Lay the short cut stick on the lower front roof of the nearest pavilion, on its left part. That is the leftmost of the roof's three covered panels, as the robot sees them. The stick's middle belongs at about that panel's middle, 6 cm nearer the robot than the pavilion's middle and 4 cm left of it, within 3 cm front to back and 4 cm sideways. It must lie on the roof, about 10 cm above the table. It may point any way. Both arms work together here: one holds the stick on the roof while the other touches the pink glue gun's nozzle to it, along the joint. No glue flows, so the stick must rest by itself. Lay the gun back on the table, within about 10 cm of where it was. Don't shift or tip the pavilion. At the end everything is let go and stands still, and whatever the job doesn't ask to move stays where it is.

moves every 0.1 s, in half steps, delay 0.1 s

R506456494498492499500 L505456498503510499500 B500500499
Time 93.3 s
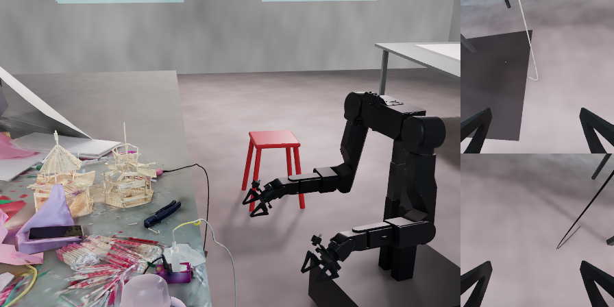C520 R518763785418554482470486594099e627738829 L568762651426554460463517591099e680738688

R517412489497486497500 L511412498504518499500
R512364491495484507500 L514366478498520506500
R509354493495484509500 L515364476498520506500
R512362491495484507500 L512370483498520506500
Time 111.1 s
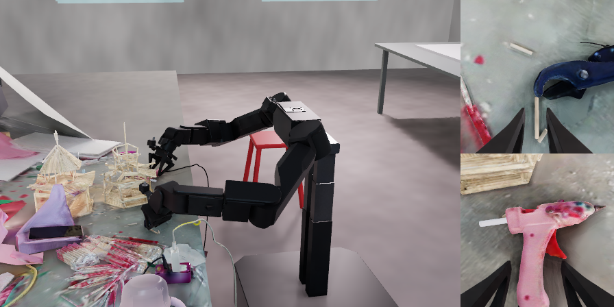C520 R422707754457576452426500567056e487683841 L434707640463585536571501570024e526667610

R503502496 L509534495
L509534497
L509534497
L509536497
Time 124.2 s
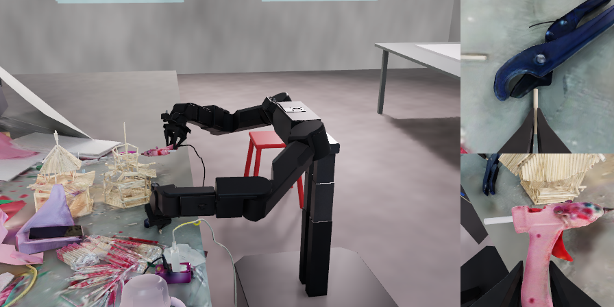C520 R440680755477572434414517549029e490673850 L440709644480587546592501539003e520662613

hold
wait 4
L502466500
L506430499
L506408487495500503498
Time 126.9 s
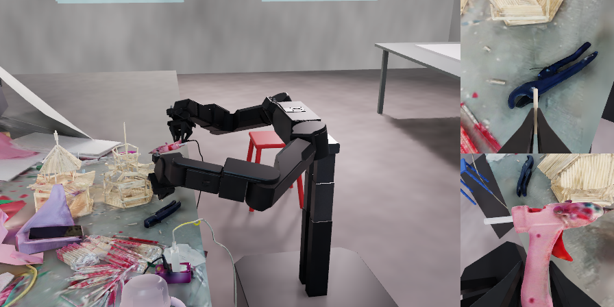C520 R450673752495565424409528530029e491672850 L441687655471586542587506549003e525651609

R504476503489488490490 L512474573500496510498e502492498
R505480495488482488490 L509472570496492510498
R499480494488484488490e489484494 L511462571498498512498
R493482483486486488490e482484485 L508458576498498512498
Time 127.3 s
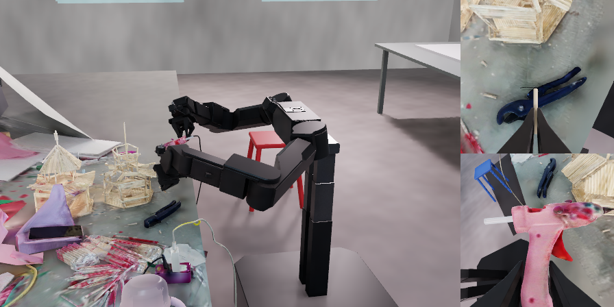C520 R455668750512557419408537512029e489670850 L442683668463585538582511556003e525650609

R491490482488484488490 L505458582498494512498
R487496482488486488490 L506458588500500512498
R488500474488482486490 L503458596500502514498
R488504472486478484490e470502463 L494462588500496514498
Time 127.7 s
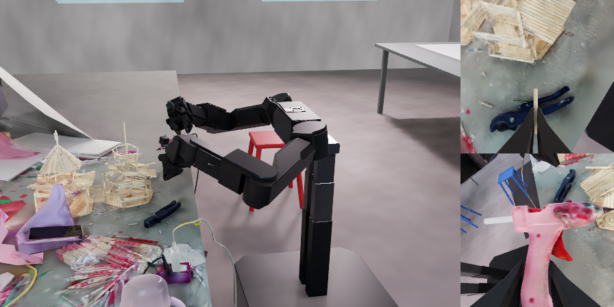C520 R456665747527549417409542496029e486670845 L442679678455584532575516564003e521650611

R482508475488486484490e473496467 L497466581500500510498
R478508476490488486490 L483478578501506508498
R482496475484480487490 L462488569501504506498
R482498473488484488490 L462494559e449486540
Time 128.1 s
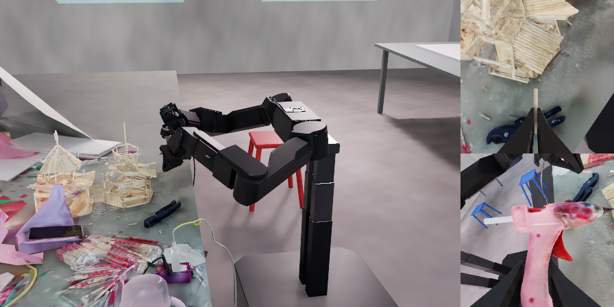C520 R455667743541539418415548480029e482671840 L440676689451582531574520565003e515649616

R476512474494494489490 L456502546e455484539
R474522484499498494490e485492479 L454504531
R472526485499500494490e487490482 L454508533
R478518484 L469506531
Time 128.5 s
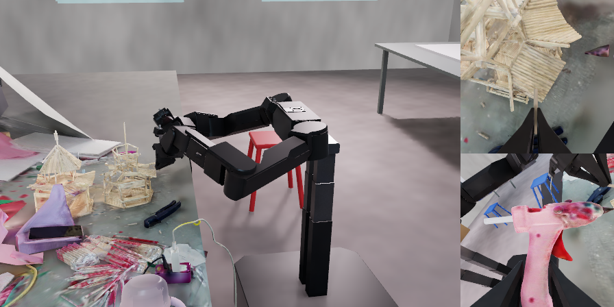C520 R453669738548533419418550472029e477673833 L432678696451581532574520565003e508648622

R478508484 L479504519
R480510487 L484504514
R478512488 L486506512
R481514491e490484488 L490508515
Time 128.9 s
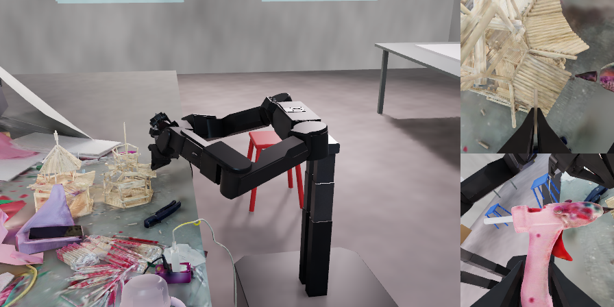C520 R450671735549532419419551471029e476673830 L429679698450581531573520565003e505649624

R481514491e491482490 L491506515
R481512495 L491506515
R481506495 L491508515
R485506491 L491508515
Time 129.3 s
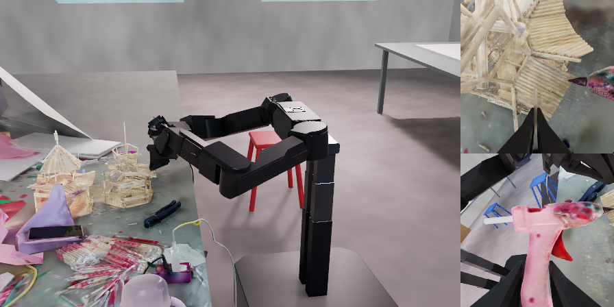C520 R448674734549532419419551472029e475673828 L427679698450581531573521565003e504649625

R489504494 L493508515
R490502496 L495506515
R492502499 L498506514
R492500499 L498506514
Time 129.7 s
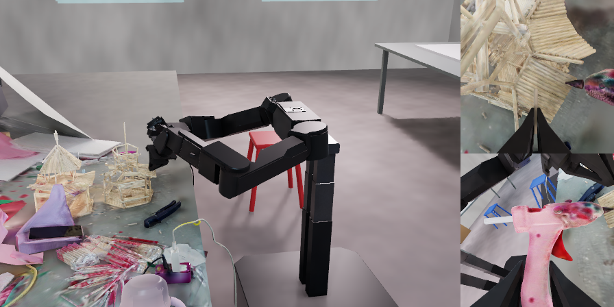C520 R447675734549532419419551471029e474673827 L427680698450581531573521565003e504649625

R494500499 L500506510
R494500499 L501506506
R494500499 L500504502
R496498499
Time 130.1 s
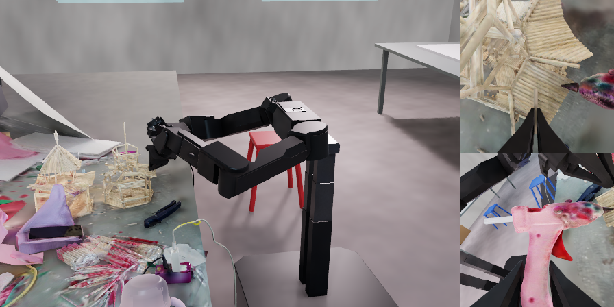C520 R447675734549532419419551472029e474673827 L427680700450581532574520564003e503649626

hold
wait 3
L498504502
L495508503
L493510505498502498498
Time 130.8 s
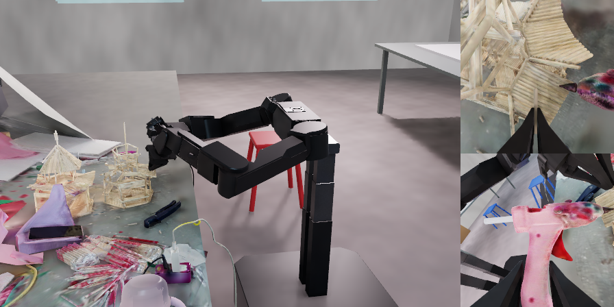C520 R447675733548533419419551472029e474672827 L426681700450581532574520564003e503649627

L493510503
L494506501
L498506500
L500506500
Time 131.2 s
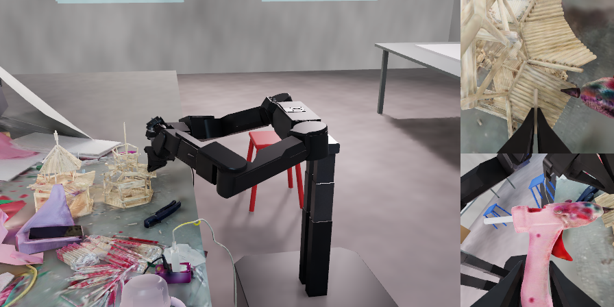C520 R447675733548533419419551472029e474672827 L425682701451581532575520564003e502650628

L500508500
L500506500
L500506500
L500506500
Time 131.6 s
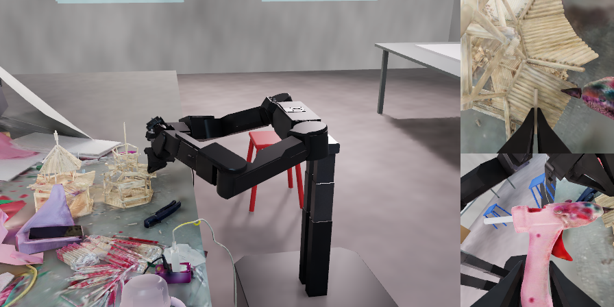C520 R447675733548532419419551472029e474672827 L425683701451581532575520564003e502650628

L500508500
L500510500
L500500500
hold
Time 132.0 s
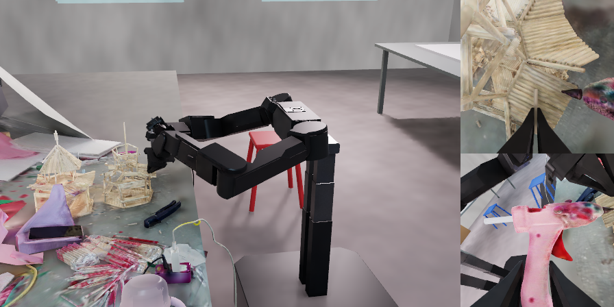C520 R447675733548532419419551472029e474672826 L425683701451581532575520564003e502650628

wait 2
R497500495
R494500489
R496500487
R496500487
R494500487
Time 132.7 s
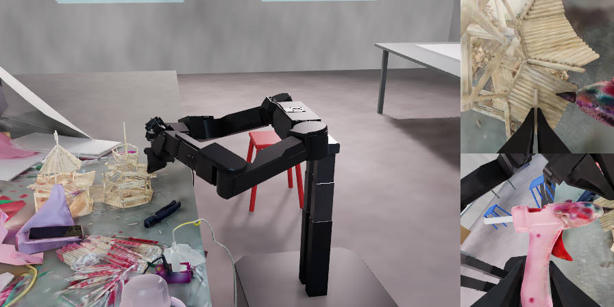C520 R446674732549532419419552472029e473672825 L425683701451581532575520564003e502650628

R494502489e493484493
R496502489e493484493
R493502491
R493500491
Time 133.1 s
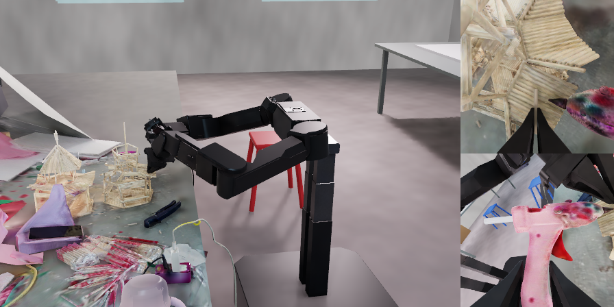C520 R445675730549533419419552472029e472670823 L425683701451581532575520564003e502650628

R496498487
R496498485
R496500489
R495502493
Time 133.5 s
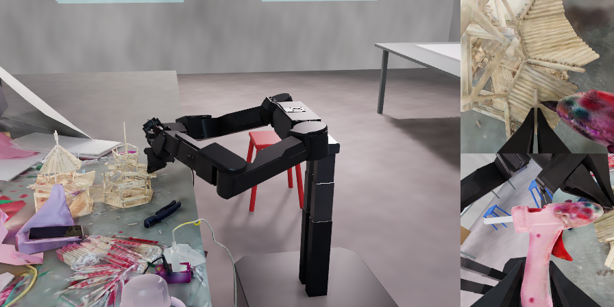C520 R444674727549532419419552472029e471670821 L425683701451581532575520564003e502650628

R495504495
R496506497
R498506498
R500508498
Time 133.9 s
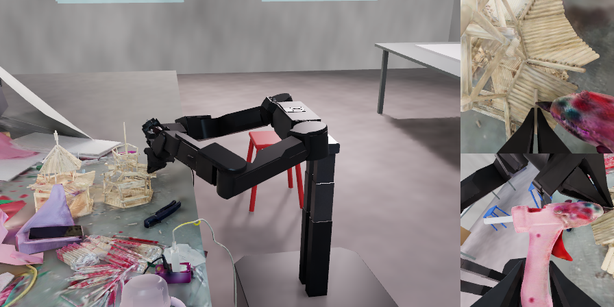C520 R443674727549532418419552472029e470670820 L425683701451581532575520564003e502650628

R500510498
R500510498e498494500
R500512498e498494500
R498512502
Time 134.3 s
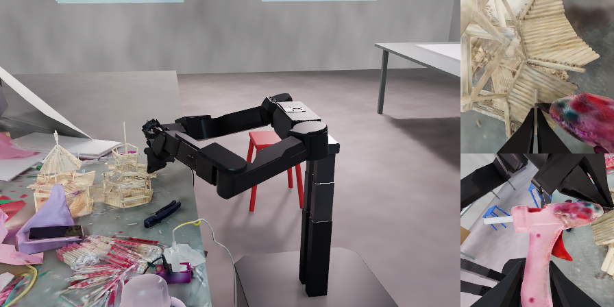C520 R443676726549532419419551472029e470670820 L425683701451581532575520564003e502650628

R498508502
R496508501
R496510501
R496512501
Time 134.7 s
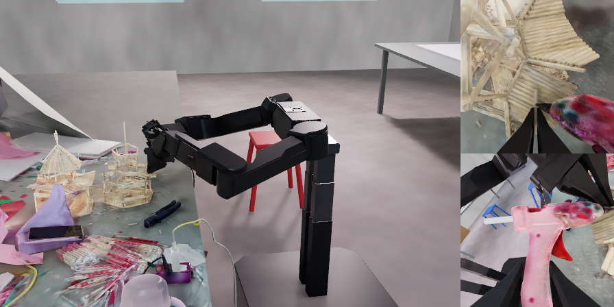C520 R443676726549532419419551471029e470669820 L425683701451581532575520564003e502650628

R500500500500500500490
R500500500
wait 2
R498502502
R498504502
R495504503
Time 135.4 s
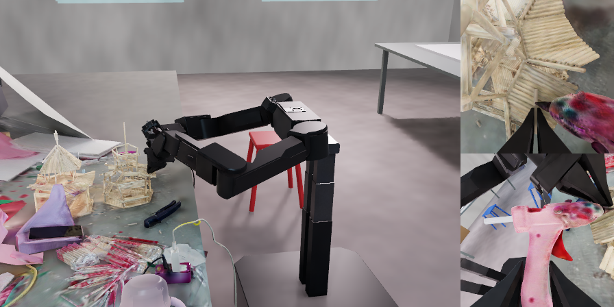C520 R443676727549532419419551471029e470669820 L425683701451581532575520564003e502650628

R495502503
R493502505
R493502505
R493504507
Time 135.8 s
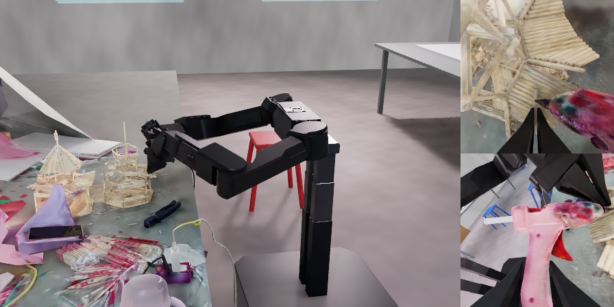C520 R442676727549532419419551471029e470669820 L425683701451581532575520564003e502650628

R493504507
R491504507
R491504507
R493504505
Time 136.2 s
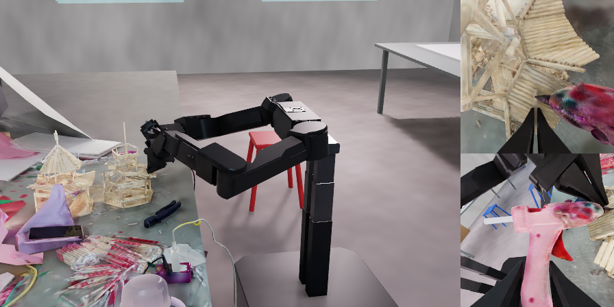C520 R442676728549532419419550470029e470669820 L425683701451581532575520564003e502650628

R495504503
R498504502
R498504502
R498504502
R498504502
R498504502
R498504502
R498502502
R498502502
R498502502
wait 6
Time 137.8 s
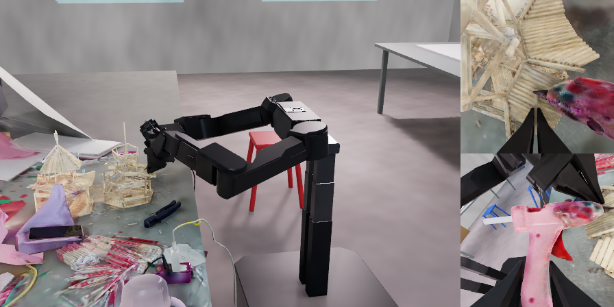C520 R441676728548532418419551471028e470669820 L425683701451581532575520564003e502650628

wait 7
R515490507
R528480513
R546468528
R559460536
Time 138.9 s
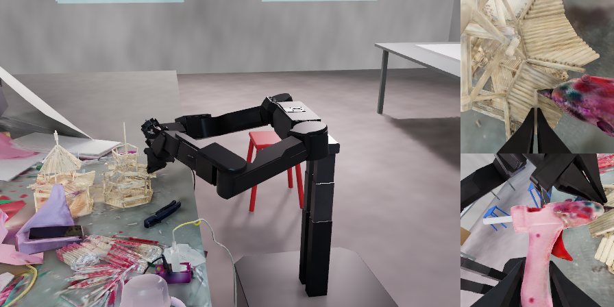C520 R444674731548532418419553473028e472668824 L425683701451581532575520564003e502650628

R563456539499496506490 L500500500502500502514
R563454537499496506490 L500500500500500502506
R545462536506510511490 L500500500500500502508
R528468537511520518490
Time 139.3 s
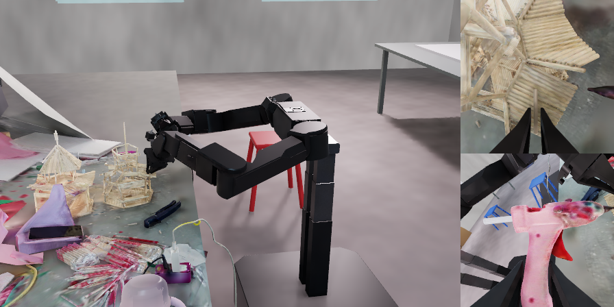C520 R451670737546534418419553477028e477665835 L425683701451581532575520564010e502650628

R521474542517522523490 L502488502500500500505
R518478537517522521490 L504478503
R519482533517522521490e540478551 L512466500502500502505
R517486533517522521490e541482547 L518452499502500502505
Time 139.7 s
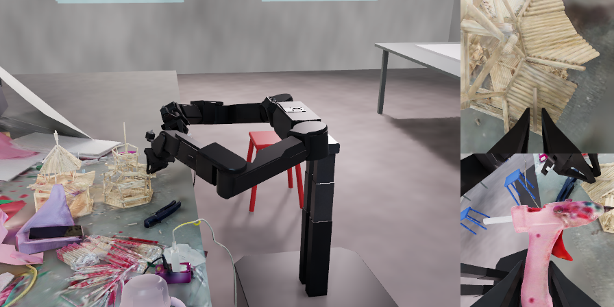C520 R451669746522552418411545504028e485659847 L426683701452582531575519564014e502650627

R514490525511518518490 L538442488501502504521
R507500519512516516490 L550442470503500507519
R502498514510514514490 L561450463503500505511
R494506513512514514490 L564458466501500504532
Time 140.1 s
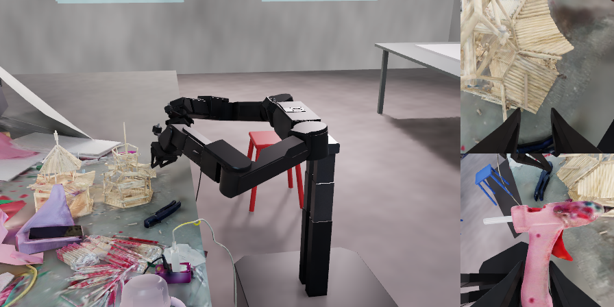C520 R450671751505561421409536522028e490657853 L435676698453582532575518563034e507647622

R486514510512516514490 L566458470501500506531
R485520508512516512490 L566460470501502506519
R481526505512514512490 L566464466501502504538
R473532504512514514490 L565466464501500504536e566474458
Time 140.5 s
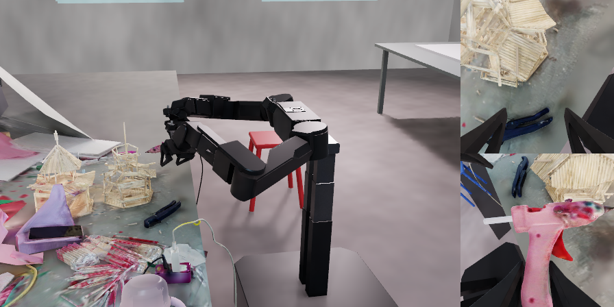C520 R445675754491567426411527536028e491656854 L446673693453582532575518563071e516646615

R469536501512516512490 L565468462501500506523e569472459
R466544497513516510490 L539478474497500506505
R465550492515516510490 L516492490
R472546487511512508490 L502494500
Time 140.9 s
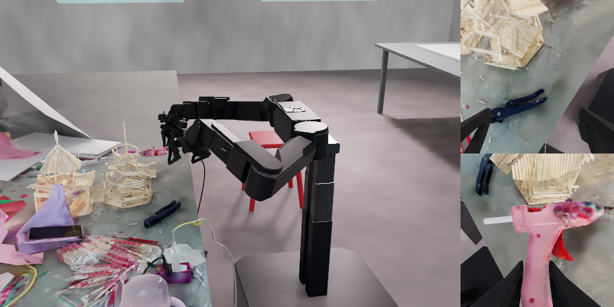C520 R435684756471573438416512553028e490657853 L456669686451581532574520564099e526643609

R469550489511512508490e480528476 L502492502
R458558497513518508490e478532472 L502492502
R465554492510516504490 L502492502e504478501
R473546490506510503490 L500494502e506476499
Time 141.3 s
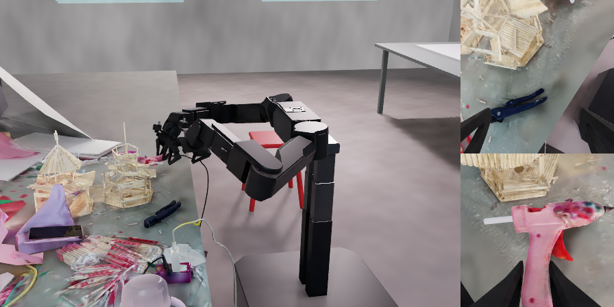C520 R428692756462576447422503562028e486660849 L456669687451581532575520564099e526643609

R481546491504506503490 L500496498
R485552493504504501490
R491540494
R493530493
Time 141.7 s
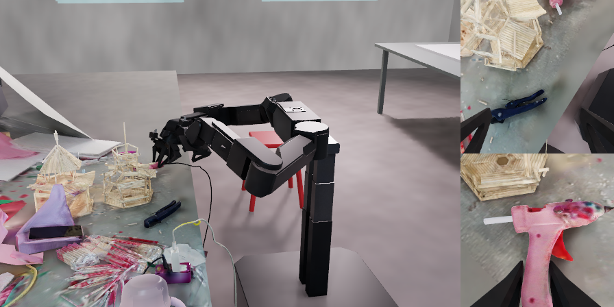C520 R424700755458576451425500566028e484663846 L456668687451581532575521563099e526640609

R495526493
R499528492
R501526492 Le504484499
R499522492 Le504484501
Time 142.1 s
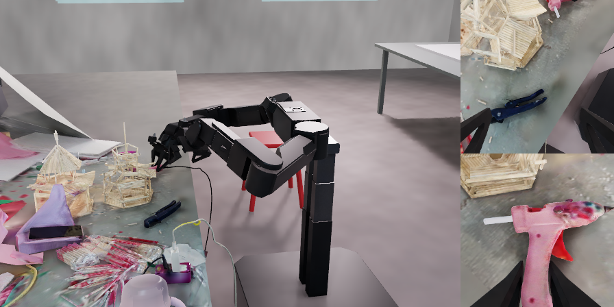C520 R423704755457576452425500566028e484665845 L456669687452581533575519563099e526640609

R499518494 L498494498
R501520494
R501522494
R501518494
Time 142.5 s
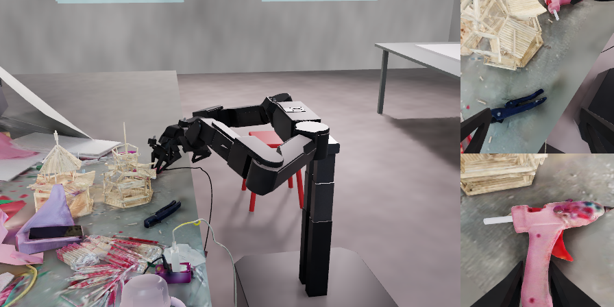C520 R423706755457576452425500566028e484665845 L456668687451581532575520563099e527638609

R501512494
R501506494
R501506494
R501506496
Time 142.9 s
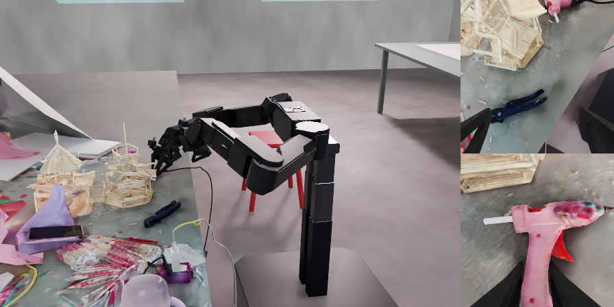C520 R423707754457576452425500566028e484666844 L456668687451581532575520563099e527638609

R502506498
hold
hold
hold
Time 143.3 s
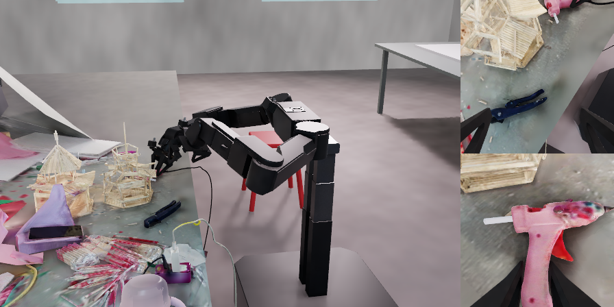C520 R423707754457576451425500566028e483666844 L456668687451581532575520563099e527638609

R502502500500502500509
hold
R504502499
R505502497
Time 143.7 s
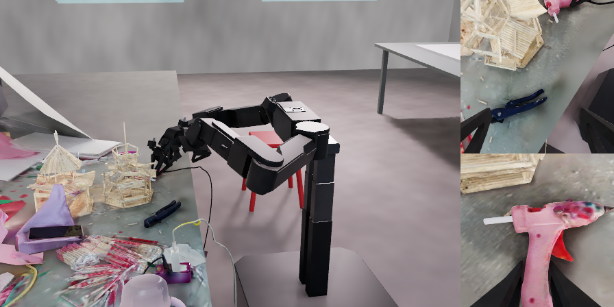C520 R423707754457576452425500566029e483666844 L456668687451581532575520563099e527638609

hold
R502502498500498498525
R502502498500498498525
R500500500500500500516
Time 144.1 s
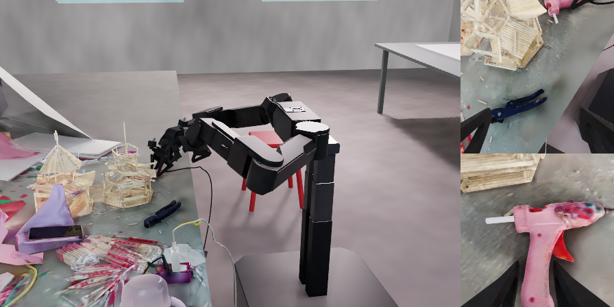C520 R423708754457576451425500566044e483666844 L456668687451581532575520563099e527638609

hold
hold
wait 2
R507464509
R514430516
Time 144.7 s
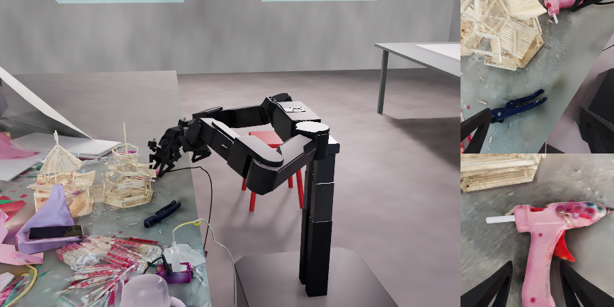C520 R423708754458577452425500566053e484666845 L456668687451581532575520563099e527638609

R524394528497500504521
R524368542496500510521
R532372552498500510539
R538380553499500508529
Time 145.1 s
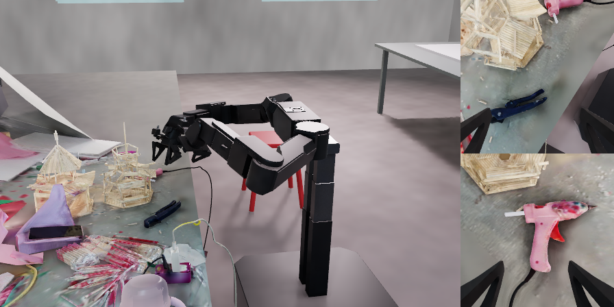C520 R430691761460579453425501566084e488659850 L456668687451581532575520563099e527638609

R525418530497500508516e529482531
R506454511497500508500e514498512
R502484498
R505498497
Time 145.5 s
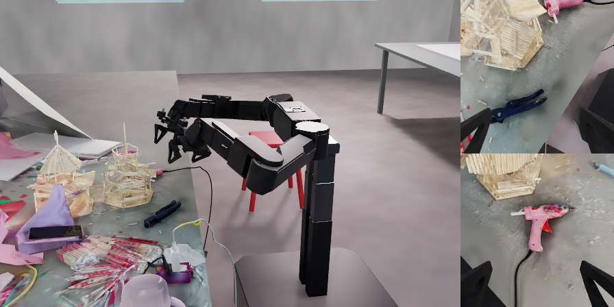C520 R432680766457577452426500567099e492656855 L456668687451581532575520563099e527638609

R505500497
R505498497
R505498497
R502496498
hold
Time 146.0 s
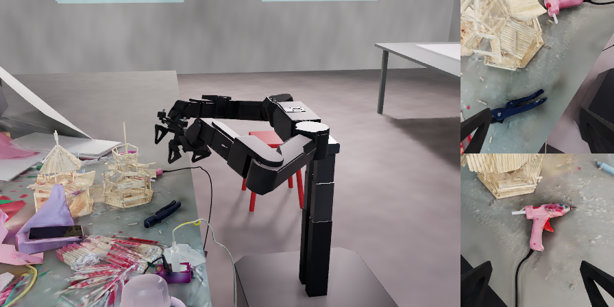C520 R433681765457577452425500566099e492656855 L456668687451581532575520563099e527638609

hold
hold
hold
hold
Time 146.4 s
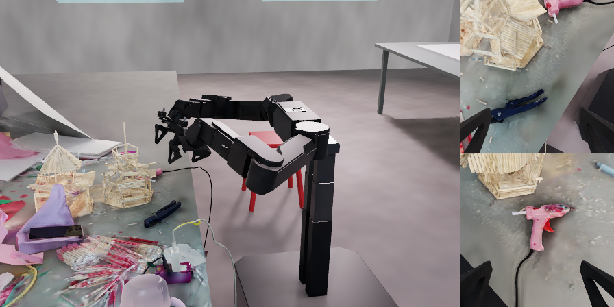C520 R433680765457577452425500566099e492656855 L456668687451581532575520563099e527638609

hold
hold
hold
hold
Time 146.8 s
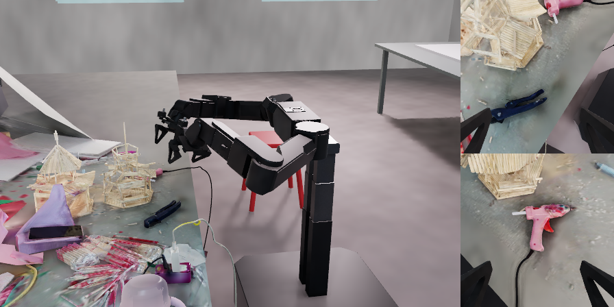C520 R433680765457577452425500566099e492656855 L456668687451581532575520563099e527638609

hold
hold
hold
hold
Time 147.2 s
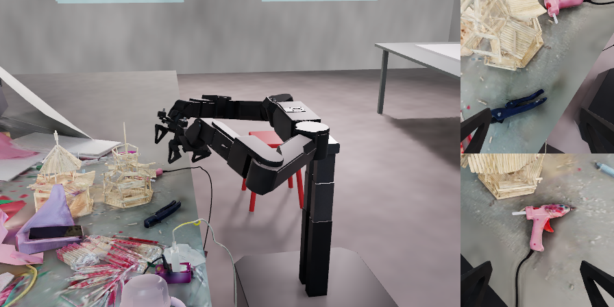C520 R433680765457577452425500566099e492656855 L456668687451581532575520563099e527638609

done
